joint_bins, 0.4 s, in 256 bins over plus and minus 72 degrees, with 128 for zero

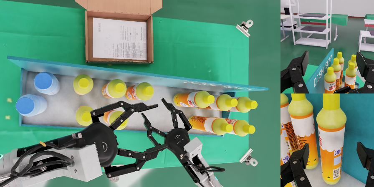R joints 20 -69 -26 72 -8 -28 -71, 438 -52 187, 83 52 -22, 53 -85 0, 74. L joints -72 43 46 -53 26 81 17, 411 23 449, 22 -98 0, -98 -22 0, 75. Camera 464 180 889, 2 -26 -96, -3 -96 26

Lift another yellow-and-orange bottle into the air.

139 121 126 115 126 127 129 177 128 128 128 128 128 128 128 181
